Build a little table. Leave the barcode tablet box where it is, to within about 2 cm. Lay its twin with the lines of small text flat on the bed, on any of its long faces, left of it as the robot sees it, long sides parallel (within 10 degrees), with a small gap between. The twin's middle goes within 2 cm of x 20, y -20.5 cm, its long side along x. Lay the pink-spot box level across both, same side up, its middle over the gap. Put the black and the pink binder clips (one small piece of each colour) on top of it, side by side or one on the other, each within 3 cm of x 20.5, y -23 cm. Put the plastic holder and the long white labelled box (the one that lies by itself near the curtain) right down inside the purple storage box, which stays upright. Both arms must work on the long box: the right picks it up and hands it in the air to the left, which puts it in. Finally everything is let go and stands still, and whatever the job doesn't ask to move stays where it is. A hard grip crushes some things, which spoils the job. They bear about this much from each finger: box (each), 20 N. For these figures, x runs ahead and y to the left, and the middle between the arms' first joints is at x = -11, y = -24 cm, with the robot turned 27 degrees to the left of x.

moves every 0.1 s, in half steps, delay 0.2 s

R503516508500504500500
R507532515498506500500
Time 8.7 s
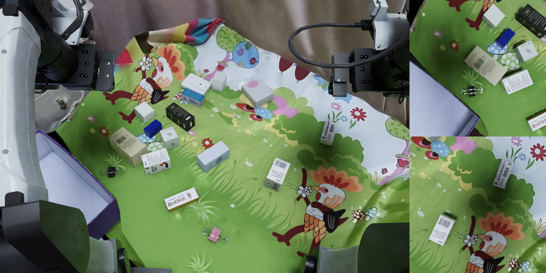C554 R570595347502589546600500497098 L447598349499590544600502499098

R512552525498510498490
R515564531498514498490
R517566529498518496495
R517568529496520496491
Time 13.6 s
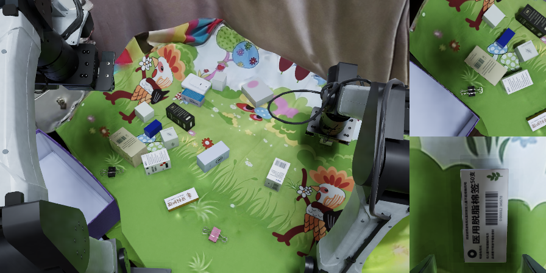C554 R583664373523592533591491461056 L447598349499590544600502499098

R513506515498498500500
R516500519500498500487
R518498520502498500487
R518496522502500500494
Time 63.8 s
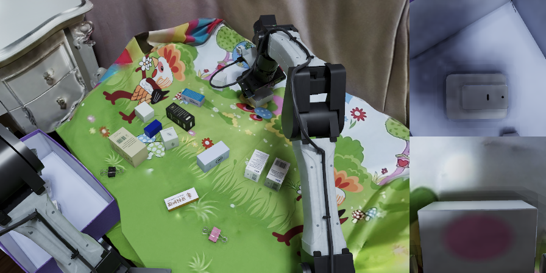C554 R541667418498596527587489548079 L385667343483590539593502536098

R502506500 L495454507505500506500
R502508500 L495456507505500508500
R502508500 L495456507507500507500
R502510500 L496456504505500506500
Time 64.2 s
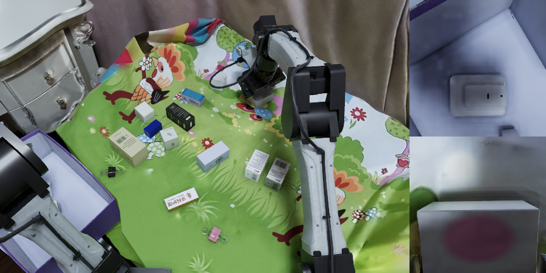C554 R541667418498596527587488548079 L385663343483590539593502536098

R502512498 L494456505505500506500
R502512498 L495462507505500506500
R502512498 L495468507507500507500
R504512498 L496472504505500506500
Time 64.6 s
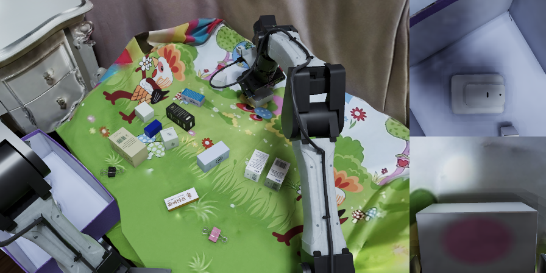C554 R541667418498596528587488548079 L385661343483590539593502536098

R503512494 L496474504505500506500
R501512494 L496474504505500506500
R499510494 L496474504505500506500
R498506496 L496478504505500506500
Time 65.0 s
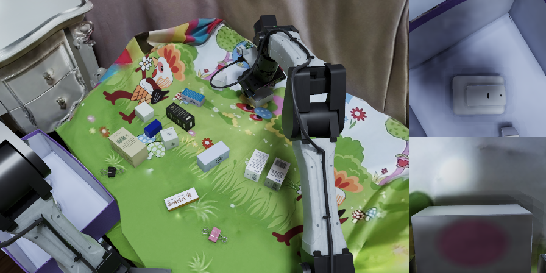C554 R541667419498596528587488548079 L384660343482590540593502536098

R498504496 L498486502
L500494502
hold
hold
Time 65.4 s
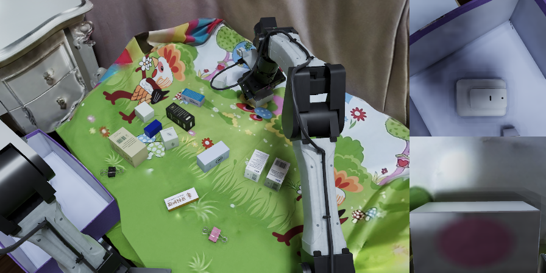C554 R541669418498596527586488549079 L384657343480589541593504536098

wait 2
R500498502498500500495
R500498502498500500495
R500496504500500500495 L508498501500506500500
R499490508504500500495 L514494501498512502500
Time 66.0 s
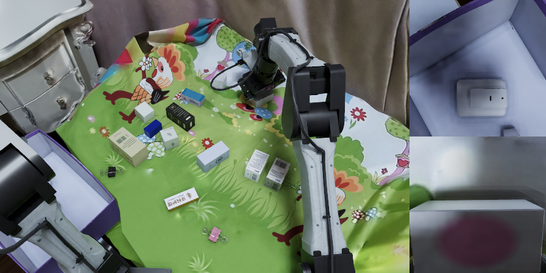C554 R541670417498597525586489549075 L384657343480589541593504536098

R499486508504500500495 L530488501496524502500
R499486508504500500495 L544484502494534505500
R499488506504500500495 L553482507495540507495
R498496502500500500495 L557482509495544509495
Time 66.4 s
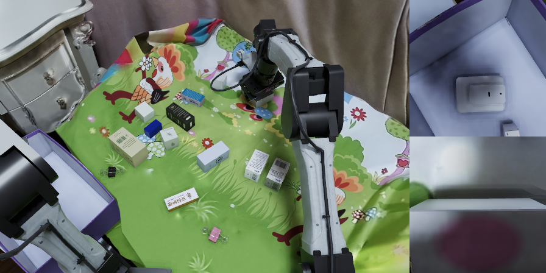C554 R541670418498597526586489549069 L386655343481589541595505532098

R498498500500500500495 L557488507495544507495
R498500500500500500495 L559492505492546505500
R500504498500500500495 L560498502492546505495
R500504498500500500495 L557496505493546507495
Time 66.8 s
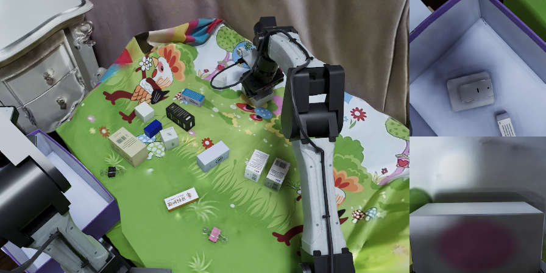C554 R541668418498596527586488549064 L393650344485590542599510512092

R500504498498500500508 L556496503495546507495
R500506496 L556498501492546505500
R500506498 L554500501492544505495
R500504500 L553502503492544505500
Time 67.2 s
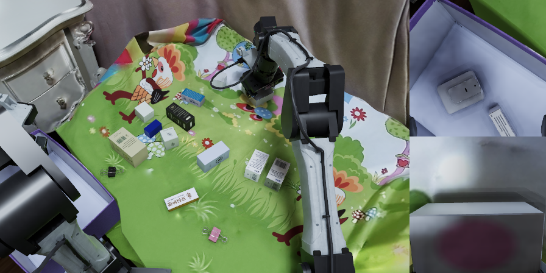C554 R541668419498596527586488549063 L400647344491591541599514491085

R502498500500500500500 L551500503494544505495
R500488500 L549498504494546505500
R500470500506500499500 L547496504495546507500
R500454502508500501500 L545496506495546507500
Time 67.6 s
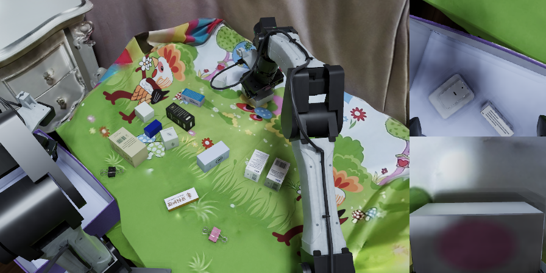C554 R541669418498597526586489549063 L409646344498592538593516468078

R500424502514500501500 L541494508497544508495
R500396502518500502500 L539496506497544508495
R500398502518500502500 L529498505496532504500
R499390488520498502500 L524500504496530504500
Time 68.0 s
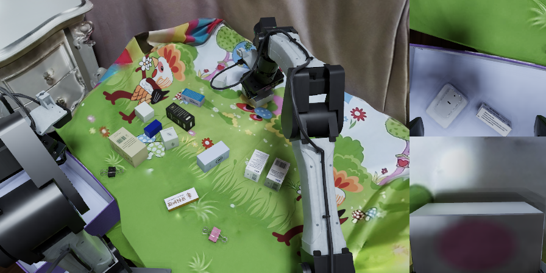C554 R541668418498596527586489549063 L414645344502593536585517450075

R499396470520494502500 L524500504496532504500
R501406466516494503500 L524502502496530504500
R499418450512488503500 L522502502496528504495
R496438432508482503500 L524502502496528504495
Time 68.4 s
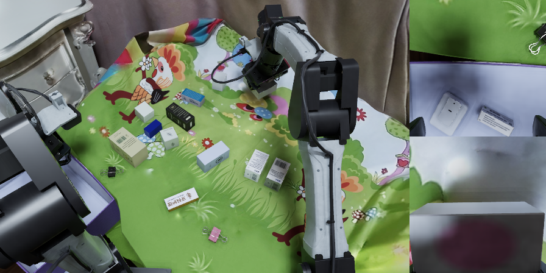C554 R542656416497594534586485549063 L418644345505594534576518438074

R496452414502476504500 L524502502494530505500
R496458412502474504500 L522502502495530507495
R496460412502474504500 L520504500495530507495
R496462410502474504500 L520508500494530505500
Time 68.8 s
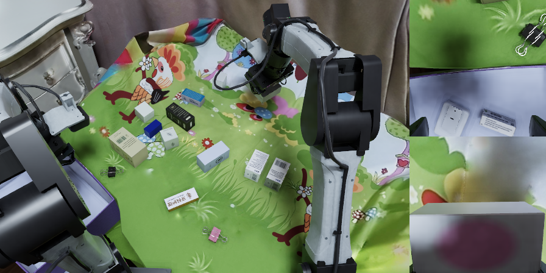C554 R541650405494594534582485556063 L422644345507595532567519428068

R496466438504480504500 L516508499494522505500
R496470438507480505500 L518508500494522505500
R497476428505480506500 L522510498492524505500
R497478408500476504500 L526510498492526505500
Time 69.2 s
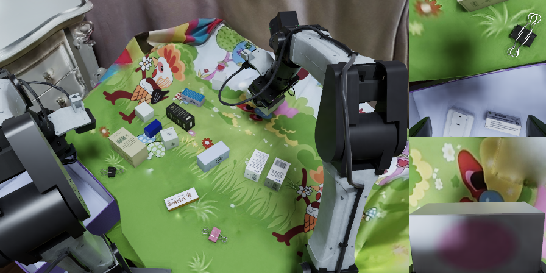C554 R541648392490594532575486565064 L424644345509595530557520420065

R496474436505482506500 L518508498494520503500
R494476436505480506500 L520510498494522503495
R495486424503480506500 L524510498494524505495
R496488410500476504500 L530512499492526505500
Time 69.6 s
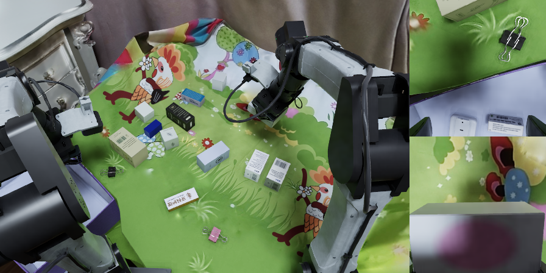C554 R541646380486595529568488572064 L427644346510596527548519414064

R496484434503482506500 L524512496494520503500
R496486434503482506500 L522514494492520503500
R497494420501480506500 L523516492492522503500
R495496404498478504500 L530518493492526503500
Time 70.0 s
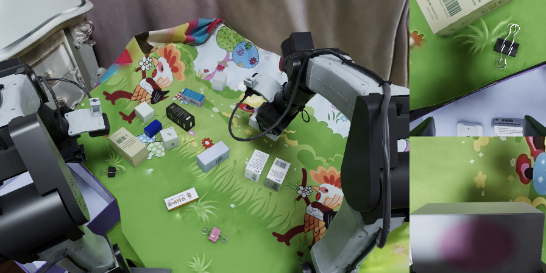C554 R541646368483595527561489579064 L431644347510596525537520409060

R494492430500482504500 L523518492492520503500
R494506438501482506500 L523524490490524503495
R494524438501482506500 L525528488488528503495
R494526440501484506500 L525530488488526503500
